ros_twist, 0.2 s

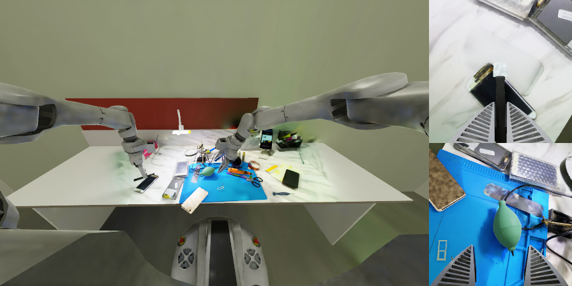R 350 11 101, 16 44 -88, 93 24 28, 76. L 299 439 66, 0 0 -100, -87 -50 0, 14. Base. Camera -236 25 592, 87 1 -50, 1 -100 0

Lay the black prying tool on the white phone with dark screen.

right_twist: {linear: {x: 0.014, y: 0.043, z: 0.003}, angular: {x: 0.00, y: -0.02, z: 0.05}}
right_gripper: {position: 0.077}
left_twist: {linear: {x: -0.002, y: 0.024, z: -0.004}, angular: {x: -0.02, y: 0.00, z: 0.03}}
left_gripper: {position: 0.000}
cmd_vel: {linear: {x: 0.000, y: 0.000}, angular: {z: 0.00}}
